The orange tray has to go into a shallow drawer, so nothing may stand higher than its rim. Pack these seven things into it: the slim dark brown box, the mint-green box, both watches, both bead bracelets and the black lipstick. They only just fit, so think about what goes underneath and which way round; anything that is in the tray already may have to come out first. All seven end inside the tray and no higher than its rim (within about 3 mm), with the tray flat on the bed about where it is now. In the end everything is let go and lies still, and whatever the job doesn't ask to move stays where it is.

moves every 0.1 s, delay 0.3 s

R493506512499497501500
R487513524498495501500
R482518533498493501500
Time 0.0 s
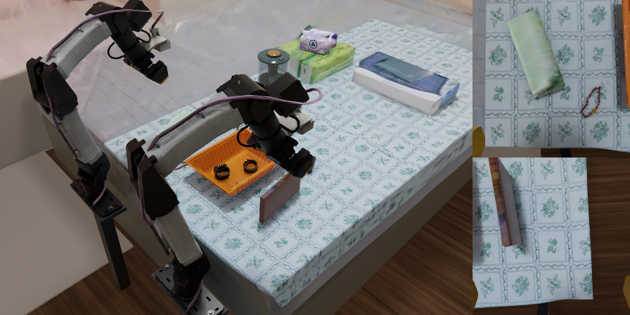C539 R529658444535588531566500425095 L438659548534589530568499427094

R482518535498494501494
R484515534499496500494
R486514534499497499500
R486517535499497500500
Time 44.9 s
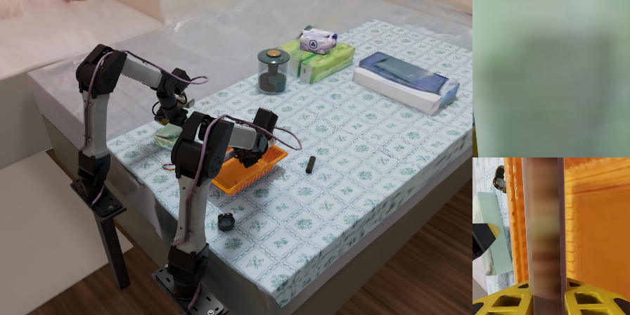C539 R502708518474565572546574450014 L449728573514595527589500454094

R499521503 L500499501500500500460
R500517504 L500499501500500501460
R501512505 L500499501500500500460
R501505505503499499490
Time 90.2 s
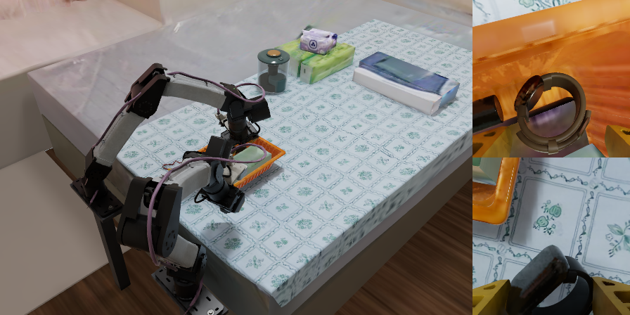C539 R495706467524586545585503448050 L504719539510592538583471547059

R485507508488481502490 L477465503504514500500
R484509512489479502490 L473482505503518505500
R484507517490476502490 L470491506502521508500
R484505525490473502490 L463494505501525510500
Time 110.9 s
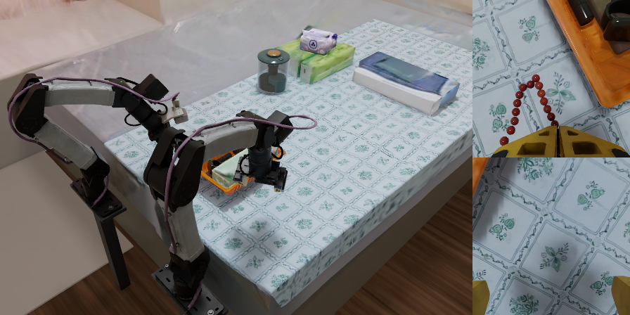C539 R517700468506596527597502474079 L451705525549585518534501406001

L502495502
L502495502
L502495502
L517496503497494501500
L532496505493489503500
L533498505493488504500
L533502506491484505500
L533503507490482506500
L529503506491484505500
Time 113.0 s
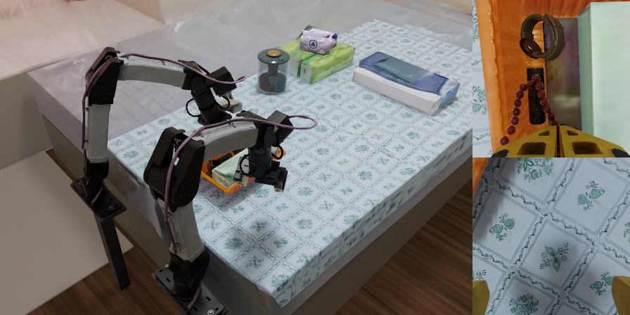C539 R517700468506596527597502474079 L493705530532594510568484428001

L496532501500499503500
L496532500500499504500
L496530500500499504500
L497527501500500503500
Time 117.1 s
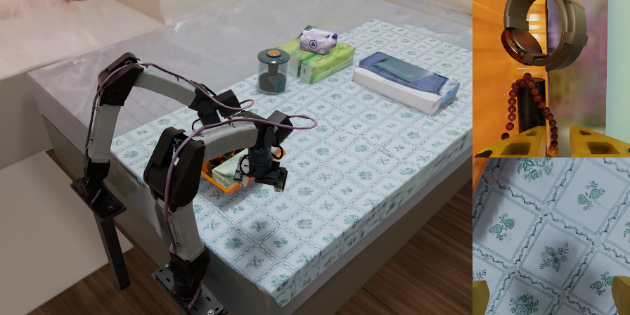C539 R517700468506596527597502474079 L492723529529595509569486429015

hold
L500487500502500497500
L500475501503500494500
L501454501504500489500
L501433502506500485500
L505430517508500485500
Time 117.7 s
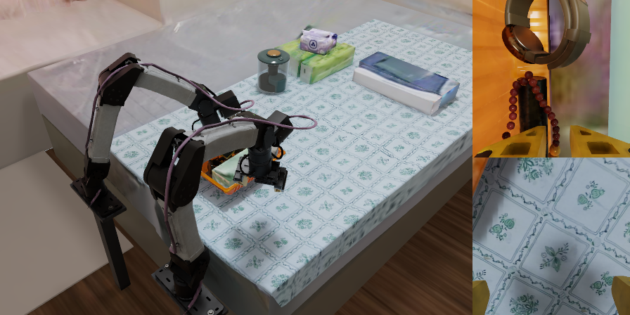C539 R517700468506596527597502474079 L492723529528595510570487429015

L508439532508500487500
L510463544507500493506
L508482549506501498506
L508497543505502502500
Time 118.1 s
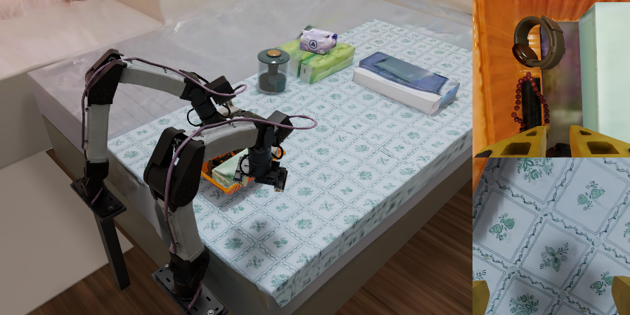C539 R517700468506596527597502474079 L494706532540590515567482428015

L508505540504503504500
L508503540504503503500
L509498542505503502500
L510496544505503501506
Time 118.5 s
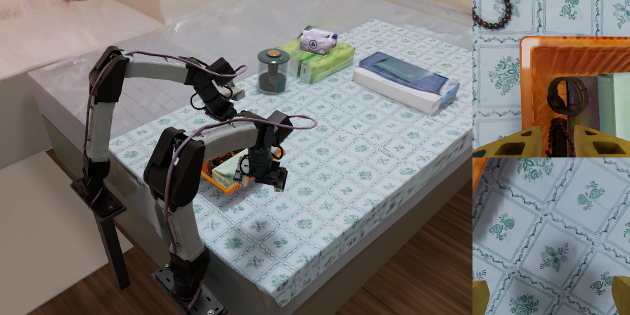C539 R517700468506596527597502474079 L496704548539590520569486429020

L510497545505503502506
L509499543505503502500
L507500543504502503500
L506501543504502504500
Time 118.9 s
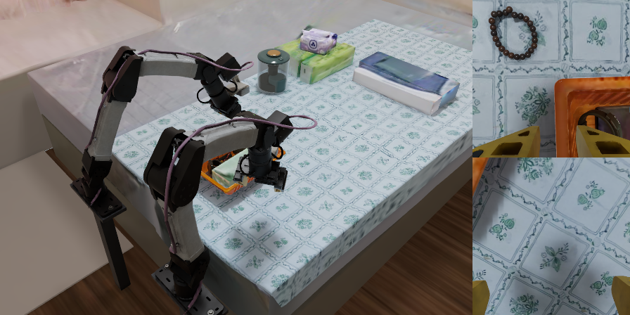C539 R517700468506596527597502474079 L499705561537590523569490428025

L506500543504502503500
L504507538503502504505
L502513530502502505505
L501515524501502505500
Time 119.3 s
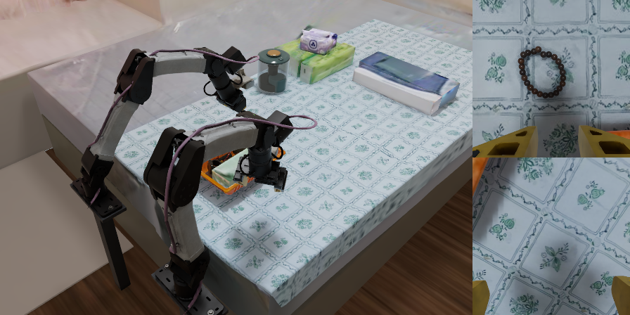C539 R517700468506596527597502474079 L503706576535590526568495427025

L500512516500502504500
L499510509500501503500
L498508505
L499508504500500501500
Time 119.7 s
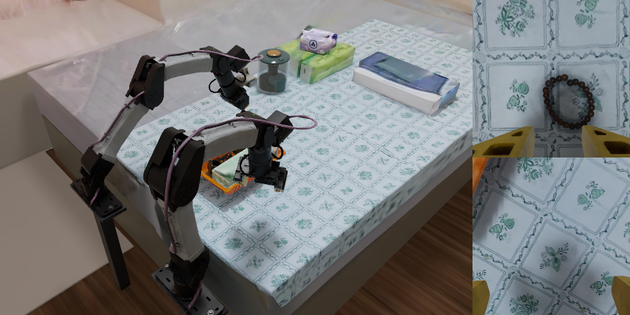C539 R517700468506596527597502474079 L504712584531591527568499426030

L500509504
L501511504499500501500
L500512504
L501511504499500501500
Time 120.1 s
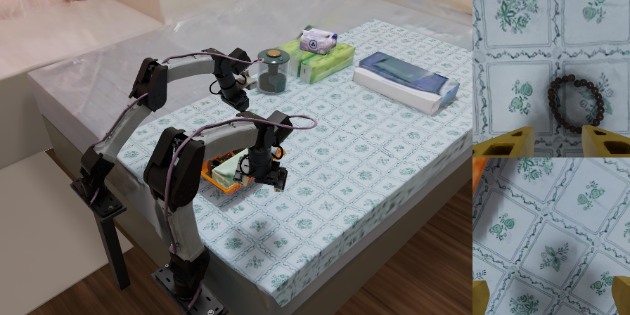C539 R517700468506596527597502474079 L503714585529592526567500426030

L501507504
L501504504
L501501504
L501499504
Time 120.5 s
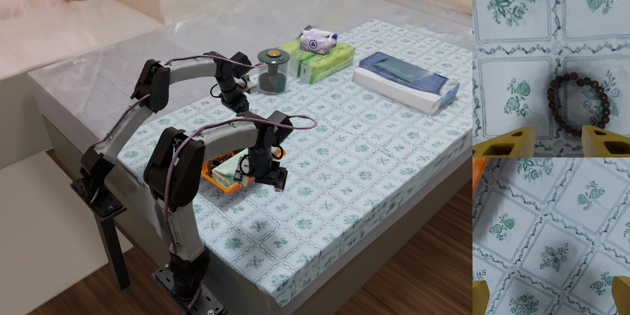C539 R517700468506596527597502474079 L503719584526593524567500426030

L501499504
L501499504
L501499504
L501499504
L501499504
L501499503
L501499503
L501499503
L501499503
L501499503
L501499503
L501499503
L501499503
L501499502
hold
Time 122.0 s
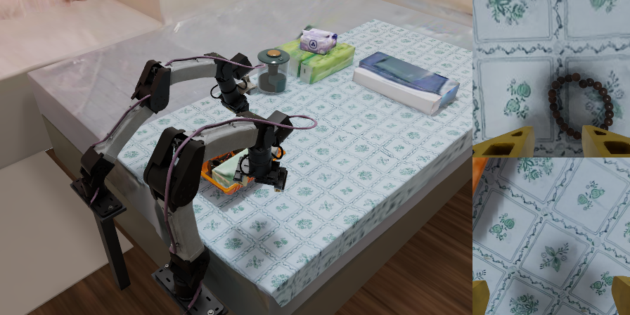C539 R517700468506596527597502474079 L503719585527593524568500426030

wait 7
L502511500
L502521500
L501526500
L500528498
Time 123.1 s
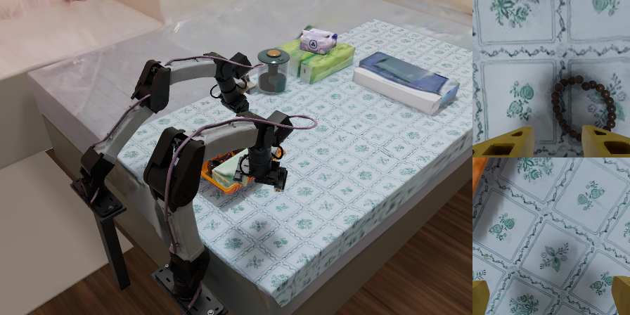C539 R517700468506596527597502474079 L503719586527593525568500426030

L501523499
L501519499
L500517499
L500513498
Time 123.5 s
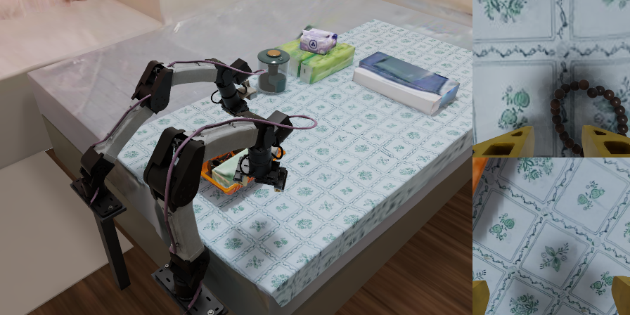C539 R517700468506596527597502474079 L504726586527593525568500426030

L499513498
L498514497
L498516496
L497517496
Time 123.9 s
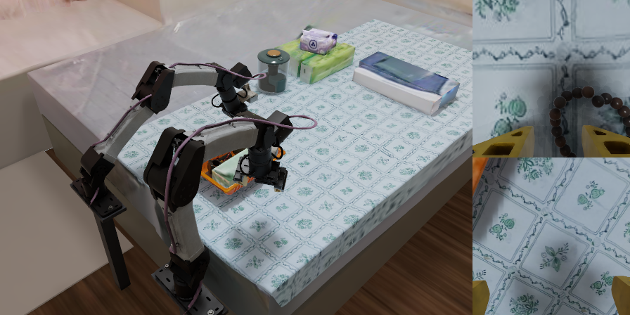C539 R517700468506596527597502474079 L504728586528592526568500426030

L498514497
L498511497
L497509496
L497509496
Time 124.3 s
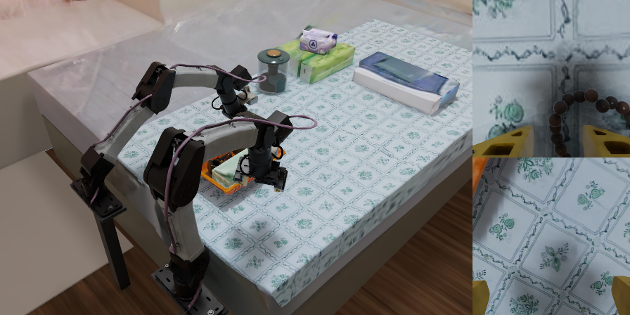C539 R517700468506596527597502474079 L504731586528592526568500426030

L496509495
L496509495
L496509495
L495509495498500502500
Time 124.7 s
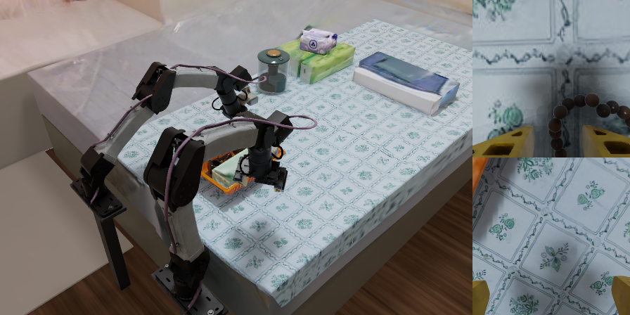C539 R517700468506596527597502474079 L505731587529592527568500426030

L496509495498501502500
L496509495498501502500
L495509495498500503500
L495509495498500503500
L495509495498500503500
L495509495498500502500
L495509495498500502500
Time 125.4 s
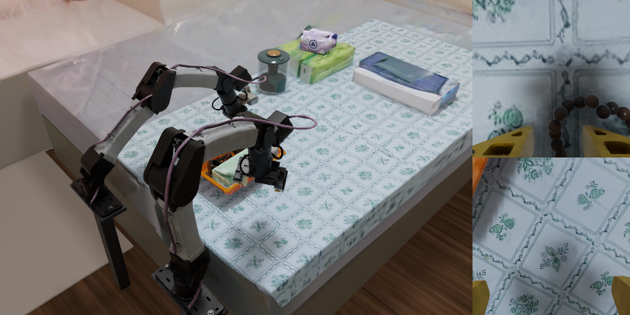C539 R517700468506596527597502474079 L505731587529592527567500426030

L495509494498500502500
L495509494498500503500
L494509494498500503500
L494509494498500503500
L495509494497500503500
L495509494497500503500
L495509493497500503500
L494509494497500503500
L494509494497500503500
L494509494498500503500
L494509494498500503470
L494509494498500503470
L494509494497500503489
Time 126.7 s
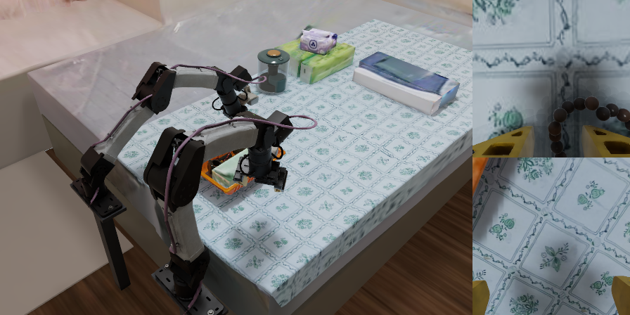C539 R517700468506596527597502474079 L505731587530592527567500426030

L494509494498500503500
L494509494498500503500
L494509494498500503500
L494509494498500503497
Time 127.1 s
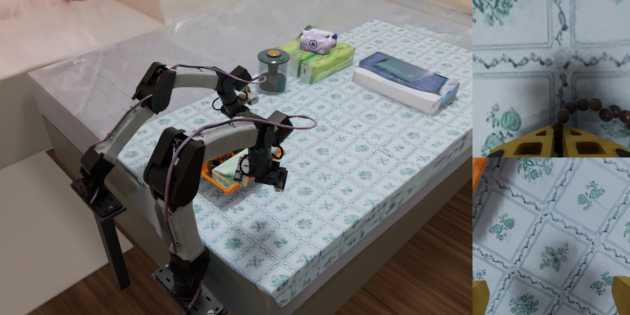C539 R517700468506596527597502474079 L505731587530592527567500426004

L494509494498500503497
L494509494498500503497
L494509494498500503497
L494509494498500503497
L494509494498500503497
L494509494498500503497
L494509494498500503497
L494495495499500502497
L494481496500500501497
L494458497502500498497
L494435497504500496497
L496412498506500493497
L500418501507500492497
L502412503508500490497
L498420493508504493497
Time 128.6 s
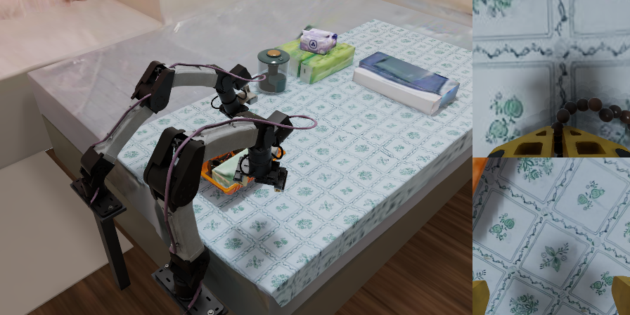C539 R517700468506596527597502474079 L503725586529592526567500426004

L494422483508508496497
L491438469508515500497
L492453459509520502497
L493473450508524505497
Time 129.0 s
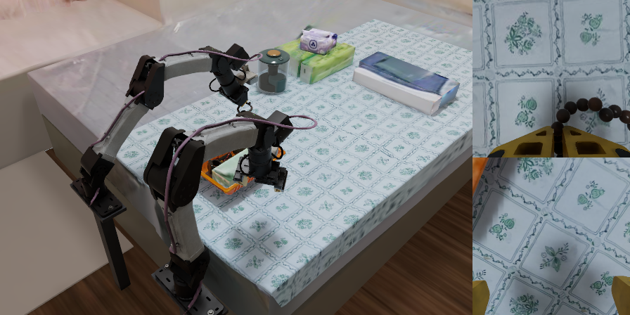C539 R517700468506596527597502474079 L504706586536588531565501424004

L496488448508526507497
L498492454509526506497
L498491458509526506497
L498486462510526504497
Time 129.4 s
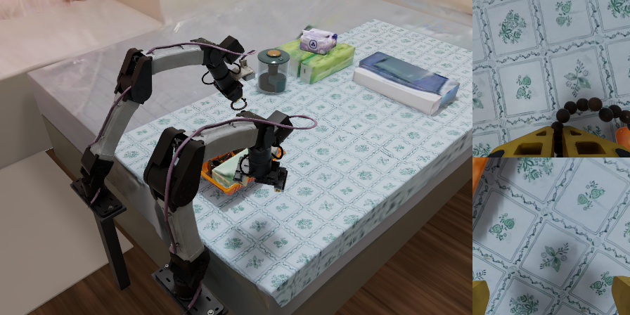C539 R517700468506596527597502474079 L501699573536589528548508413004

L499483464510527503497
L498484465509527503497
L498485466509527503497
L497487467509527504497
